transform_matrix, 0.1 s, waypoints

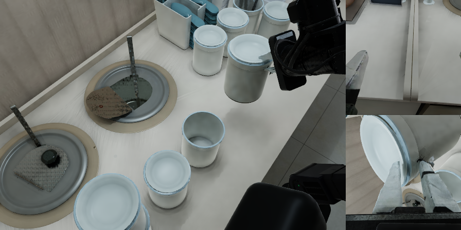R 210 -432 286, 56 -36 -74, -65 36 -67, 20. L 130 330 166, 98 -1 -20, -1 -100 0, 101. Camera 137 22 716, 31 -45 -83, -82 -57 0
right matrix: -0.509 -0.651 0.563 0.210 -0.861 0.363 -0.358 -0.432 0.029 -0.667 -0.745 0.286; gripper: 0.020
left matrix: 0.203 -0.007 0.979 0.130 0.001 -1.000 -0.007 0.330 0.979 0.002 -0.203 0.166; gripper: 0.101

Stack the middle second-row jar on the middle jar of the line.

right matrix: -0.171 -0.700 0.693 0.223 -0.985 0.099 -0.142 -0.364 0.031 -0.707 -0.706 0.308; gripper: 0.000
